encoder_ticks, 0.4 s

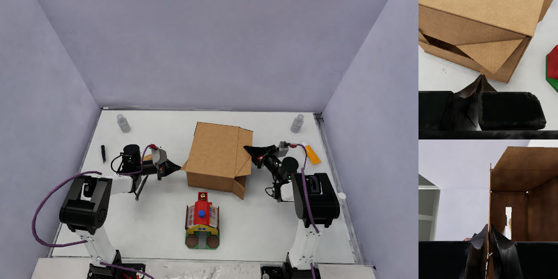R joints 2 116 41 77 -33 91, 448 -171 143, 82 57 3, 3 1 -100, 3. L joints -7 108 47 39 66 22, 384 112 86, 27 -95 -16, -96 -27 -2, 0. Camera -86 -35 980, 56 2 -83, 2 -100 -1
2076,3368,2509,2929,1669,3083,3,1965,3278,2577,2496,2800,2296,0

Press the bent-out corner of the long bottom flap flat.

2077,3372,2513,2917,1669,3083,0,1942,3370,2580,2663,2828,2210,0
